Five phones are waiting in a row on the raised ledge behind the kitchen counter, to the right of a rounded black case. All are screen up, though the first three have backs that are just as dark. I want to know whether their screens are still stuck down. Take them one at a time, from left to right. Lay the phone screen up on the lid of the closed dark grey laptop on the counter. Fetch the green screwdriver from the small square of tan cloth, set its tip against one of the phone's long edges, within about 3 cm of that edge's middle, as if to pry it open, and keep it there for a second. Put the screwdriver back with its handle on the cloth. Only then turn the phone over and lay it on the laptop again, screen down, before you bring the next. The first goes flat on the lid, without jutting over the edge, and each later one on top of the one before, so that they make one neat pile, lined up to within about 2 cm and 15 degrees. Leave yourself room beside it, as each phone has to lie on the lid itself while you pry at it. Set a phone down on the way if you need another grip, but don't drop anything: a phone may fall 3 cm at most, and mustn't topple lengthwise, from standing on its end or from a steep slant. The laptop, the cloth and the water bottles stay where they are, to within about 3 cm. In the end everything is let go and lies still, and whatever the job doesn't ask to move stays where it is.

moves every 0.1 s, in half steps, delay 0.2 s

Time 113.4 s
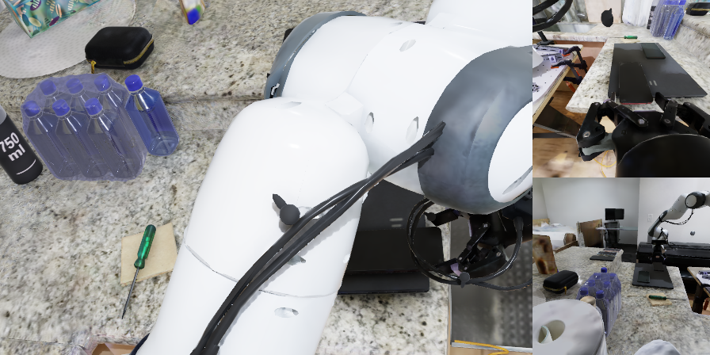C544 R511693390412547510512501599087e504575335

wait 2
R497516503
R499532502
R499532502
R501528504
R504520506
R506512508
R504506508
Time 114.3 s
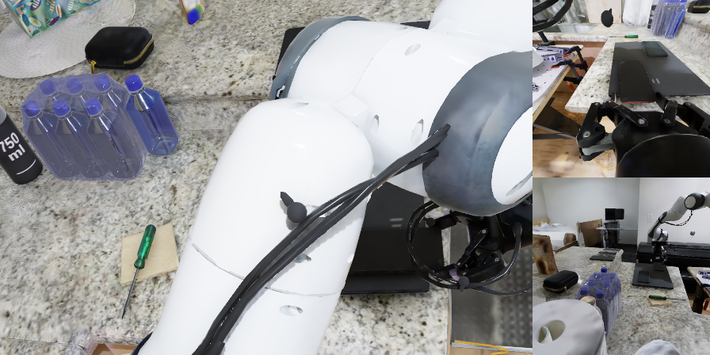C544 R511696389412546509511502599087e504577336

R502502507
R499502504
hold
hold
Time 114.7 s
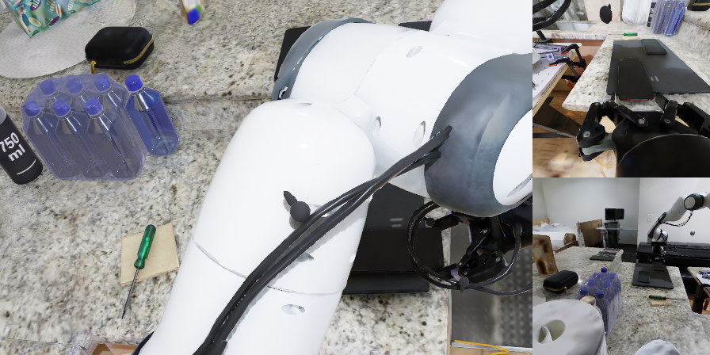C544 R511697390412547510512501599087e504577336

hold
hold
hold
hold
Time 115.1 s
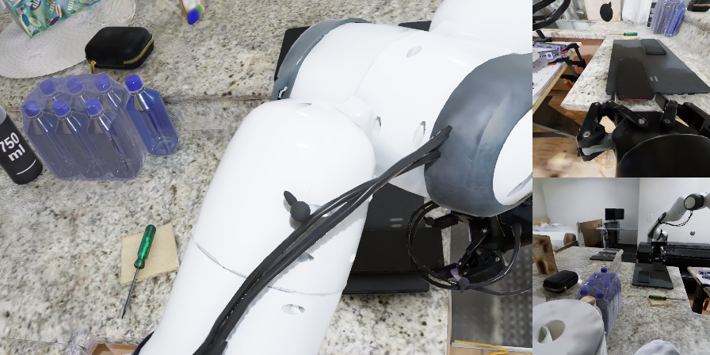C544 R511697391412547510512500599087e504577336

R494498498
R490498499
R490498499
R492498497
R494498498
R497496497
R497496497
R497496497
R497496497
R496496499
R496496499
R498494499
R498494499
R500494500
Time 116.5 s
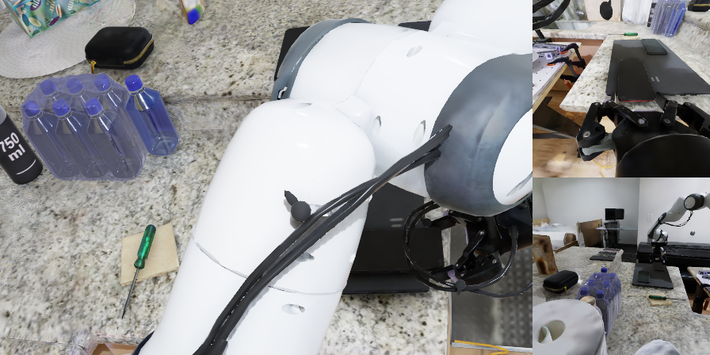C544 R510697391412547510512501599087e504577336

R500496500
hold
hold
hold
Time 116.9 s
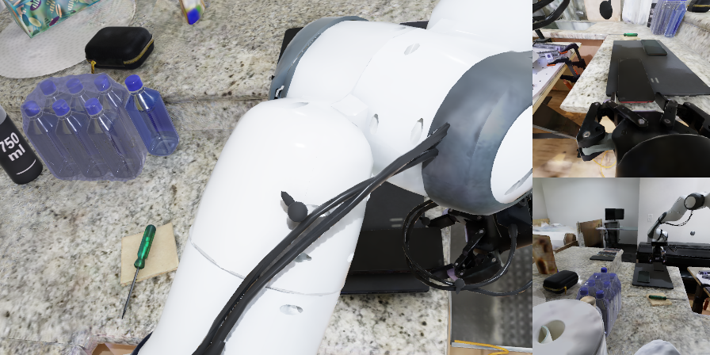C544 R510696391412547510512500599087e504577336

hold
R500502500500500500460
R500502500500500500460
R500502500500500500460
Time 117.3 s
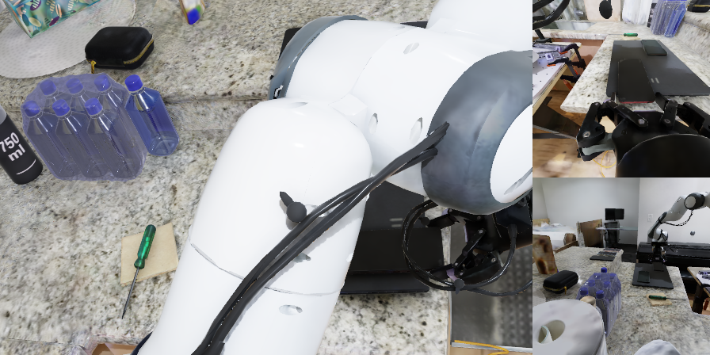C544 R510696390412547510512500599086e504576336

R500500500500500500460
R500500500500500500460
R500500500500500500460
hold
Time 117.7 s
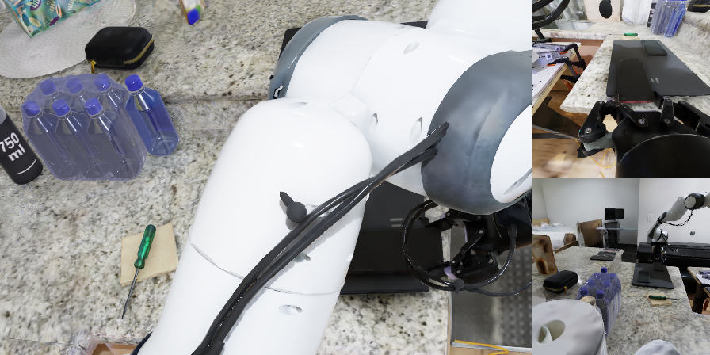C544 R510697390412547510512500599077e504576336

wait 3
R500494500
R500486500
R500468500
R497450501
R490426505506496502490
R480408508510494501490
R464390513525486502490
R452382517538478500490
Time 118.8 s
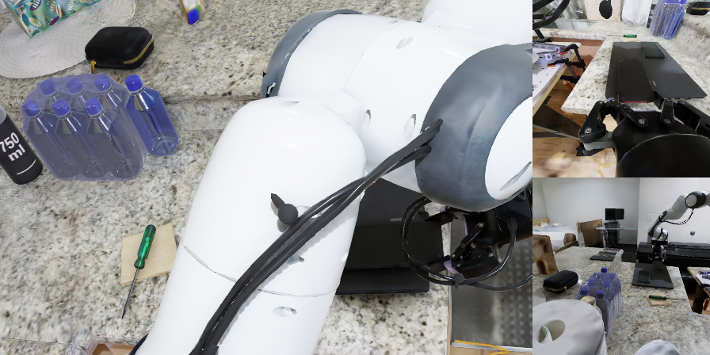C544 R510691392413548511511498599077e502572334

R439380523557468501490
R430380524570460499490
R423388528587454498490
R419394531600448499490
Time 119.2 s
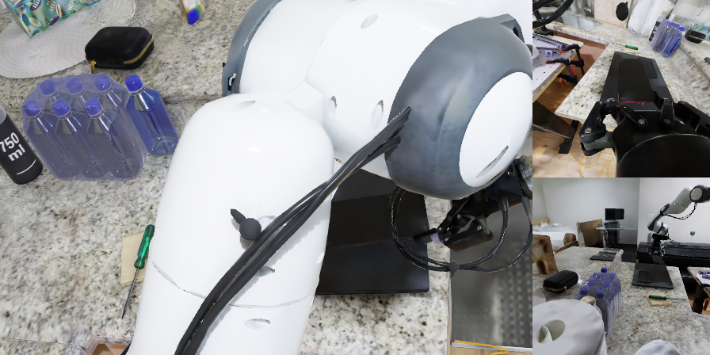C544 R505678396412547510500478598077e497566331

R416406534611444498490
R415418536620442497490
R415438538628440496490
R416454541633438495490
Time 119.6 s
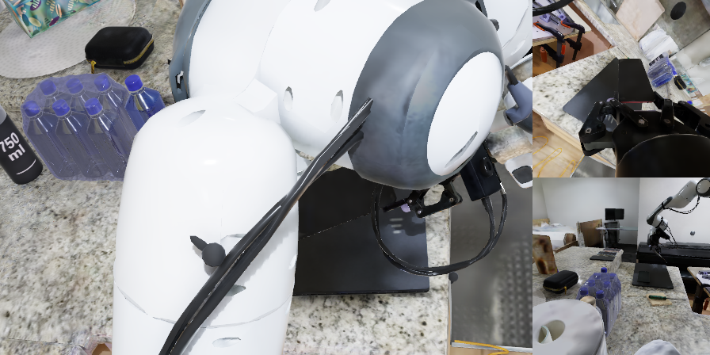C544 R493665402411545509475435571077e491559328

R419472544637440495490
R420482547640440493490
R422486547639442495490
R427488547637444495490
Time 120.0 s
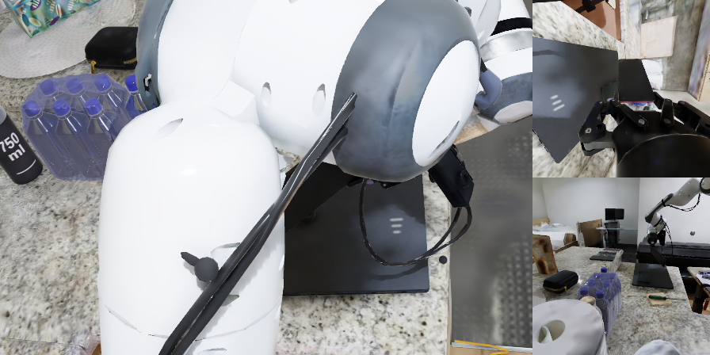C544 R477660410409541509458409495077e488556327

R433490547631448495490
R437494548627450495490
R444498546618456496490
R451502544609460497490
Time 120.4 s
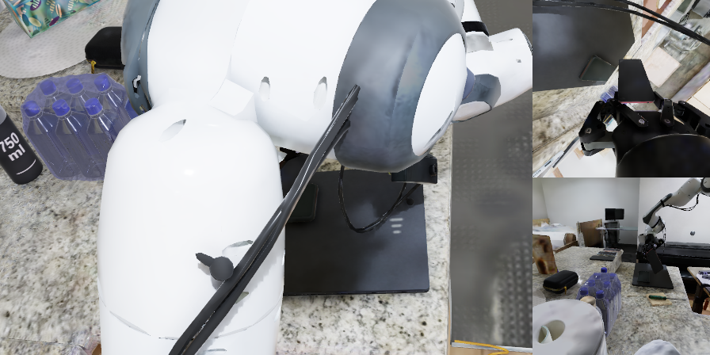C544 R465660416408539509466437430077e486556328

R461504539595466501490
R469504536582470501490
R481502531563478503490
R490498528547486504490
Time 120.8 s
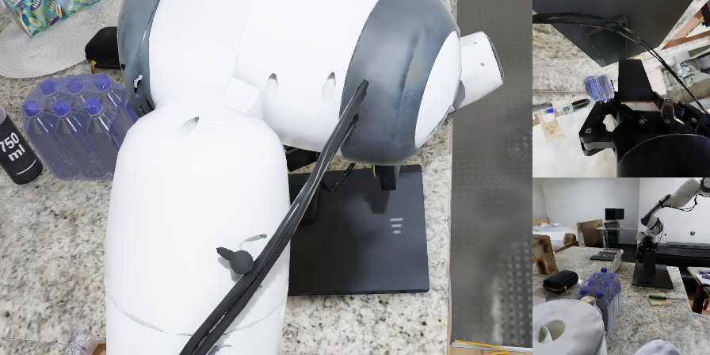C544 R457661420408538509481475405077e486557330

R500492525530492504490
R505488521520496505490
R510486520513498505490
R510486520509500505490
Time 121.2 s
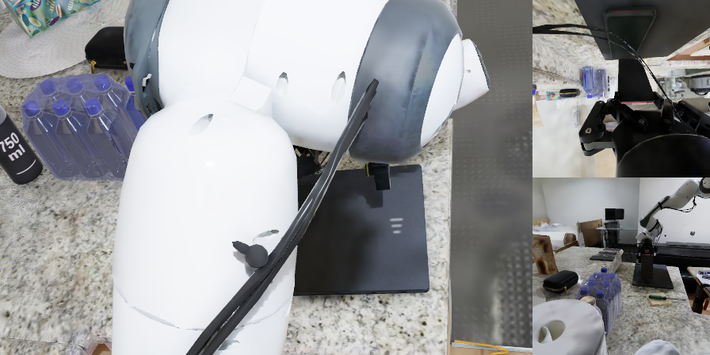C544 R453663421407537509489495401077e486558331

R510486520507500505490
R510486520506500506490
R509488518504500506490
R506492513502500505490
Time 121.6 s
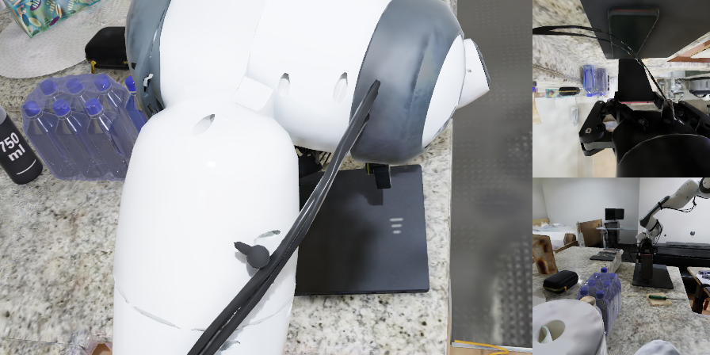C544 R454663422407537509489498401077e487558331

R502496505
R498496499
R497496497
R497496497
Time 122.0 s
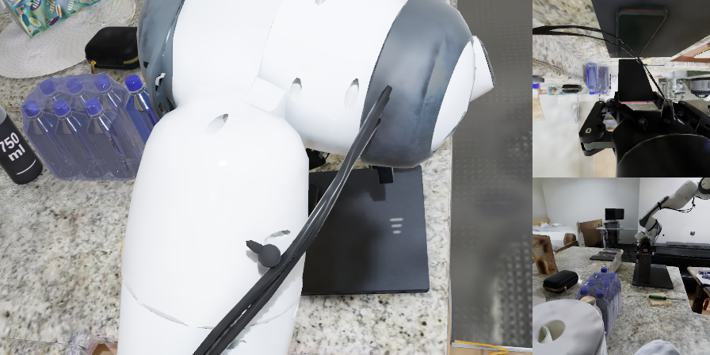C544 R455662424407535510489500401077e488559332

R499498497
hold
hold
hold
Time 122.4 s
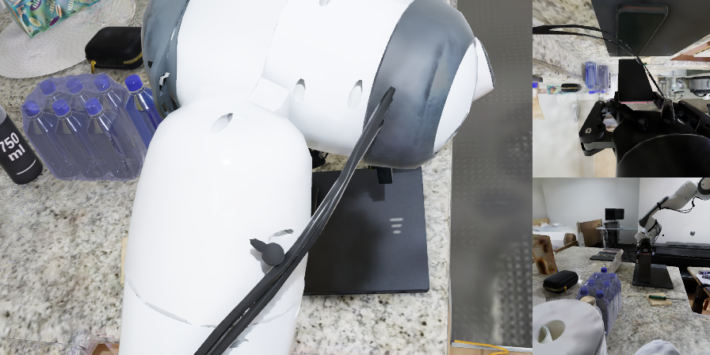C544 R455662424406534510489499401077e489560332

R501514498
R500528500
R509538499500500494490
R520546498499500489490
R530554498500500483490
R537560496498500476490
R540568495497498472490
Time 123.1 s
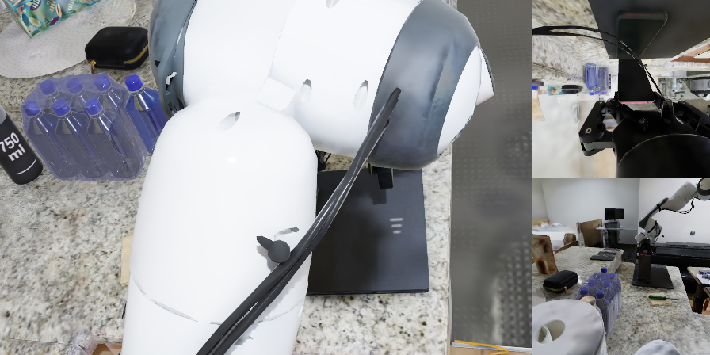C544 R455664424407534511489499401077e489561333

R540578495497498467490
R535584495497498467490
R531590496495498466490
R523590493495496466490
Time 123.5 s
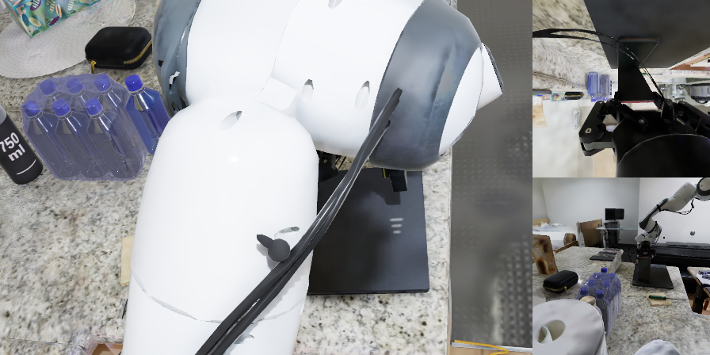C544 R460670424410542511488500401077e490561333

R520588492494496468490
R513572492495496473490
R511564491495498477490
R510558489495498479490
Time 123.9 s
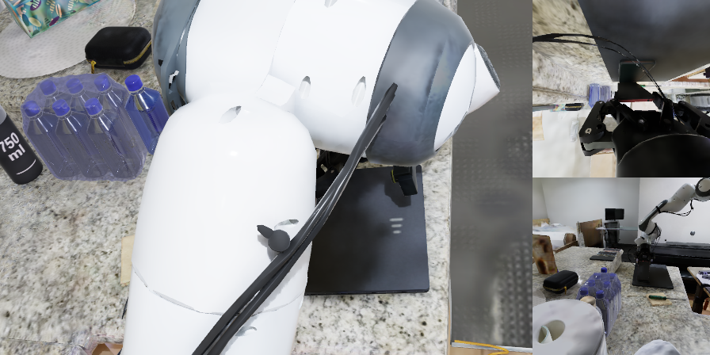C544 R463680424416553510488500401077e489563335

R510554489495498479490
R511552487496498480490
R508550488496498482490
R508548488496498482490
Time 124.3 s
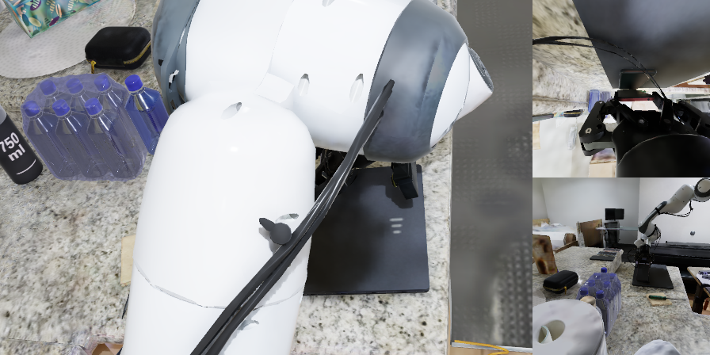C544 R463684425418556510488500401077e488563337

R509548486496498482490
R511546487496498482490
R512540485495498483490
R512536485495498483490
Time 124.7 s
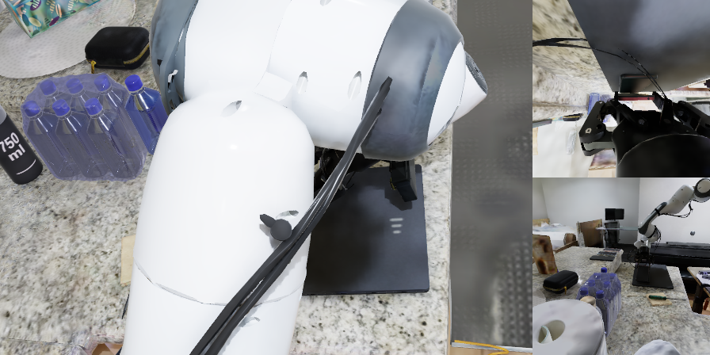C544 R463687425420559510488501401077e488564337

R512532485496498486490
R512530485496498486490
R512528485496498488490
R512528485496498488490
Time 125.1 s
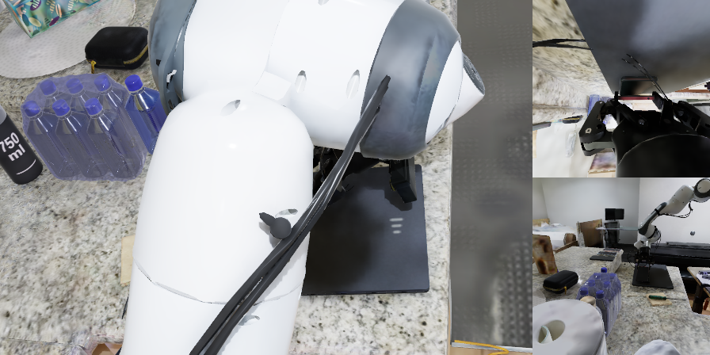C544 R463688425421560510488501401076e487564338

R509524486496498488490
R506518487496498492490
R503508492
R501500496
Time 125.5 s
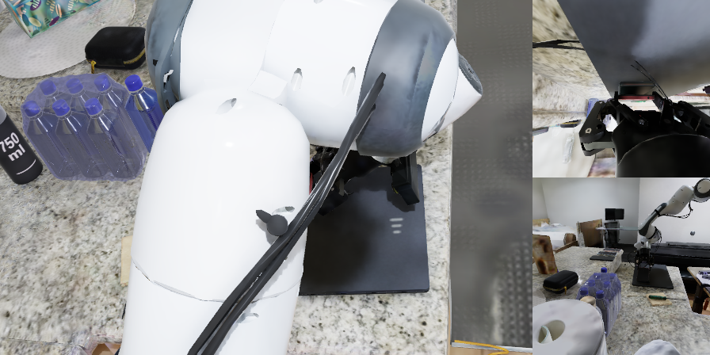C544 R464691424423563509489500401077e487564338

R500494500
R499494502
R499492502
R499492502
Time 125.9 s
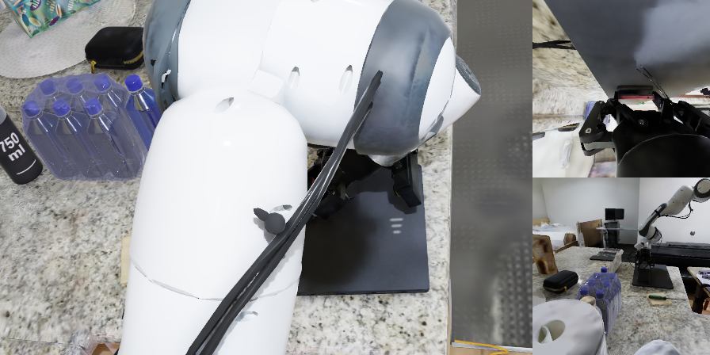C544 R464692423424565508489499401076e486564338

R499492502
R499492502
R499492502
R499492502
R499494502
R499494502502500501514
R499494502502500501511
R497494501502500501511
R497496501499500502506
hold
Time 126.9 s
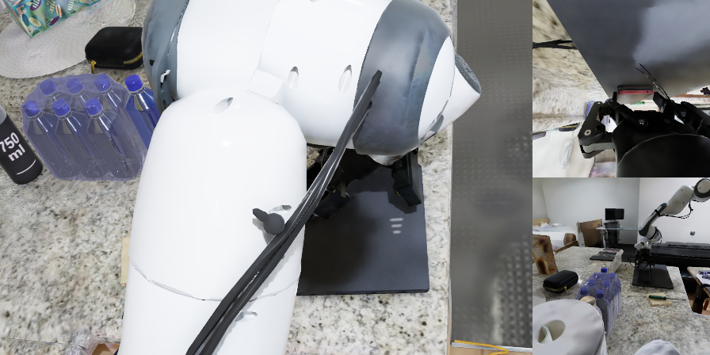C544 R464691423424565508489500401085e486564338

R496504499
R498504499
R500506500
R500506500
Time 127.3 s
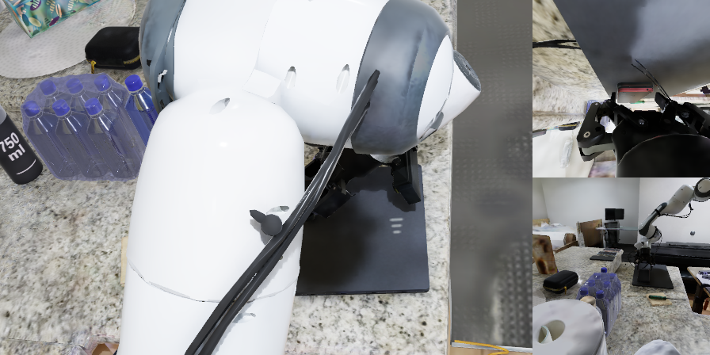C544 R464691423424565508489499401087e486563338

R500506500
R500506500
R508474501
R516444501500502500500
R520404532496524494500
R523372563489544488500
R510368592484566484500
R499380608480578478500
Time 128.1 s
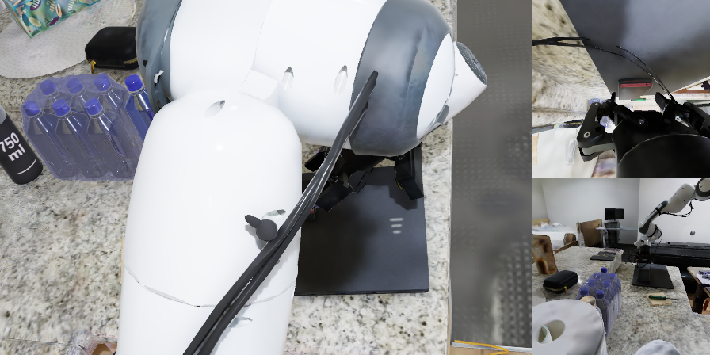C544 R466685425424564510484497401087e485561336

R489400611479584476500
R482414608476586477500
R484424609476588477500
R490426609477590479500
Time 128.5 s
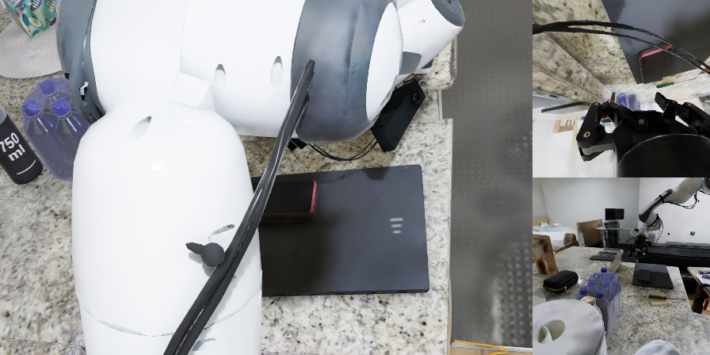C544 R468668442438572529448490415087e476553331

R501440608477586479500
R508458581484564484500
R514468583486560485500
R518480565491544489500
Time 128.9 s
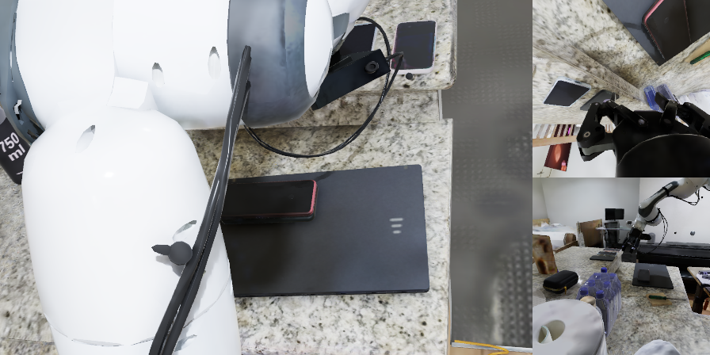C544 R464657459463583542414488450087e466550330

R522492584488552485500
R516500577492542487500
R513506598490550486500
R508508587494540487500
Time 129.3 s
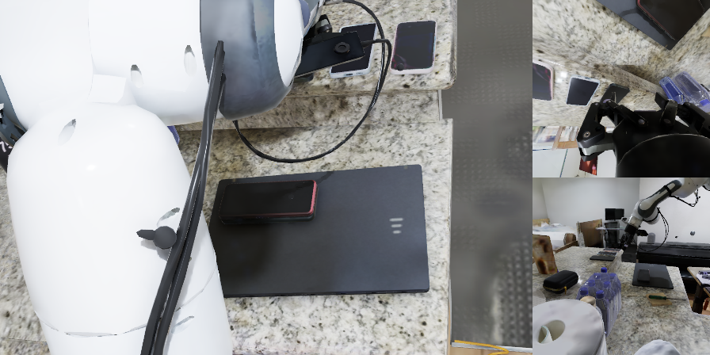C544 R465654466476587543405489470087e462551333

R509512603493548485500
R511518614489556483500
R511518608488552485500
R506516599490542486500
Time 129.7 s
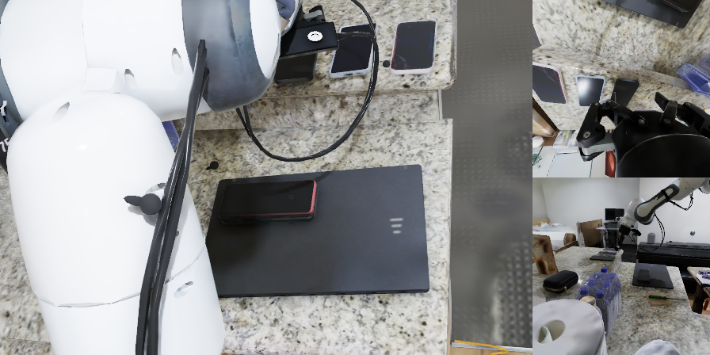C544 R467655476491591541400493494087e458557340

R504510575496524488500
R507504553499512491500
R507500534501506492500
R507496522500502494500
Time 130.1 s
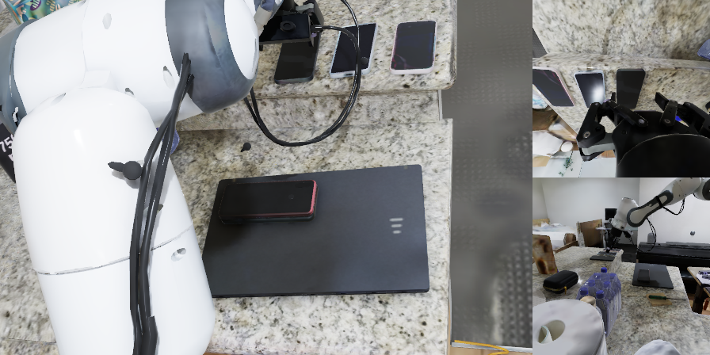C544 R467658486502593537401497515087e452565349

R503494516500500494500
R500492513500498494500
R496496511
R495500507
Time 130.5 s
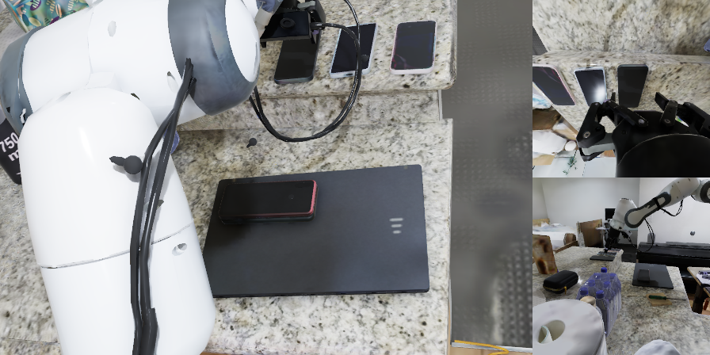C544 R468658488504593537401498517087e452567351

R499502504
hold
R504502499
hold
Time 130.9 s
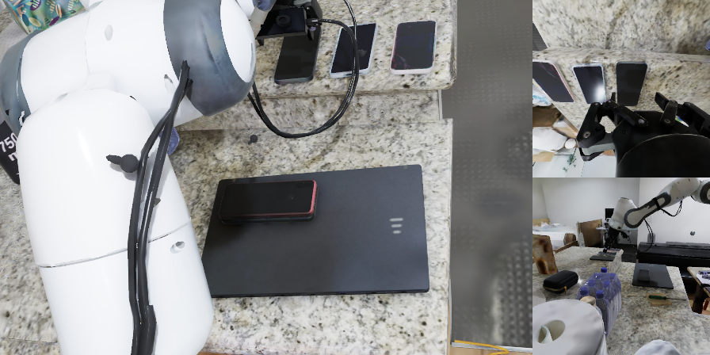C544 R467658490506593537401500516087e451568352

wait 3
R503520510
R508542520
R509562529
R509574535
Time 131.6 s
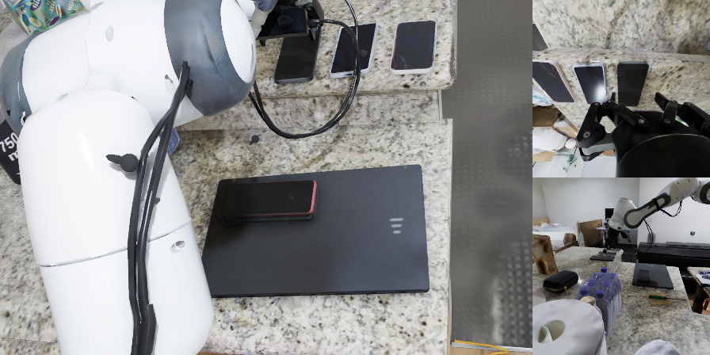C544 R468659490506593536401500516087e451570353

R505570534
R502558532
R497534527505498504500
R495514521505498504500
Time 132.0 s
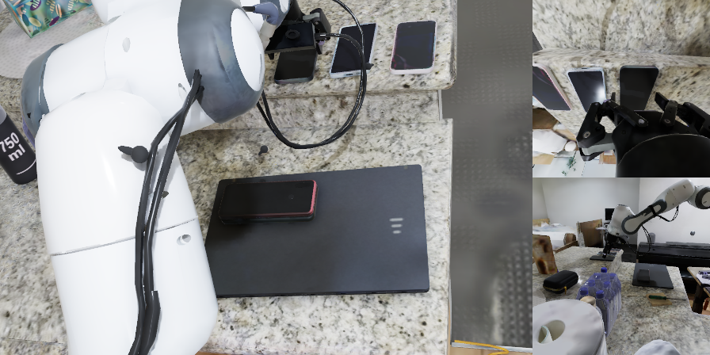C544 R470669492508594534401502516087e451575356

R494502517506498506500
R494496513506498506500
R494496511504498506500
R495498509505498504500
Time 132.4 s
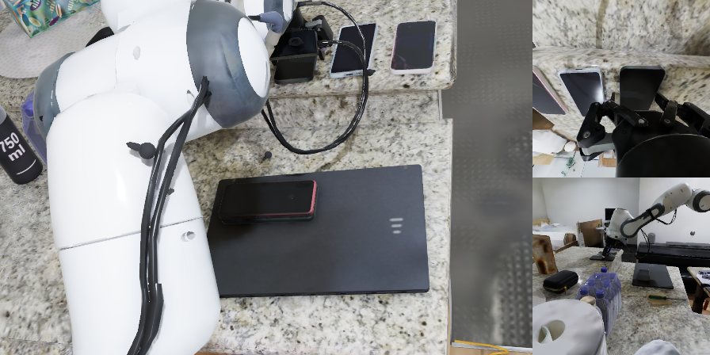C544 R470672493508594535401502516087e452578358

R495500509505498504500
R496502505
R497504501
hold
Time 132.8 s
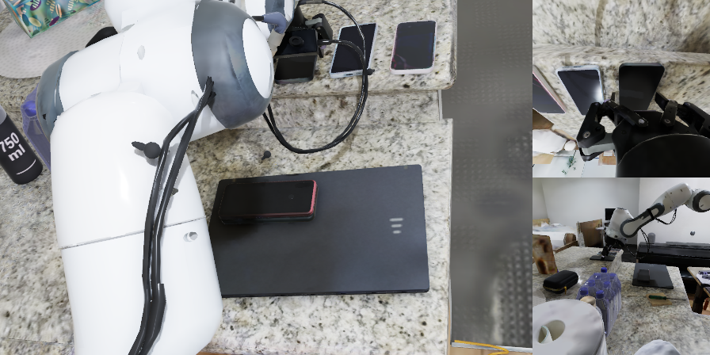C544 R470671495506593536401500516087e452578358

hold
hold
hold
hold
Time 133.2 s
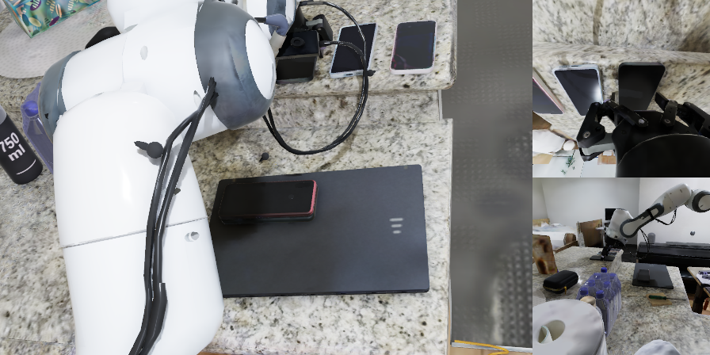C544 R470672495505593537401500516087e452578358

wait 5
R499496497
R499496497
R499496497498500499460
R499496497498500499460
R499496497498500499460
R499498497498500499460
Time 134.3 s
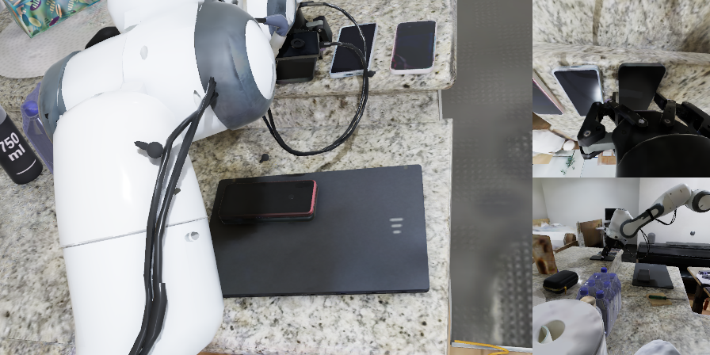C544 R470672495506593537401500516079e452578358

R499498497498500499460
R499498497498500499460
hold
hold
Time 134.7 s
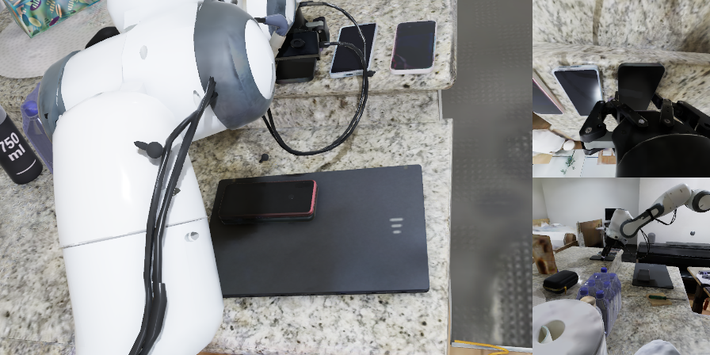C544 R469672495505593537401500515074e452578358

hold
hold
R502470494
R503442491
R514414454500486500490
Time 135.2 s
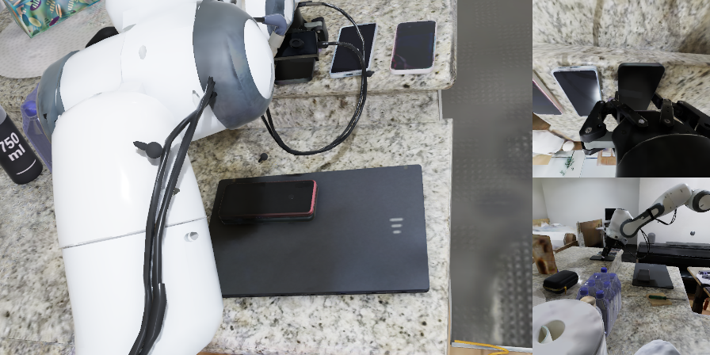C544 R469672494505593536401500515074e452577357

R526394420502472501490
R545420371500454500490
R553450334499440502490
R557480310501432503490
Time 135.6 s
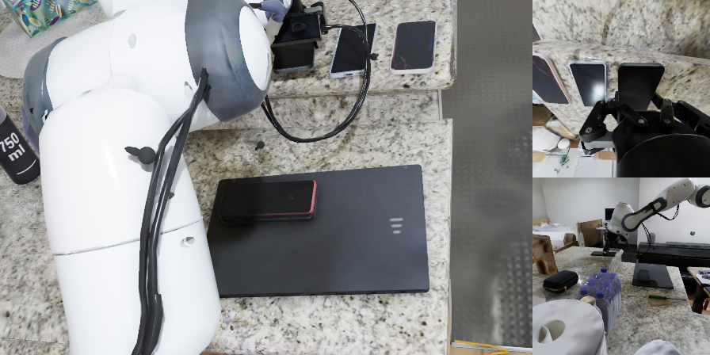C544 R472661489503593536400501505074e455569351

R557496304503428503490
R555500305506426502490
R553498311508426501490
R551496315509426499490
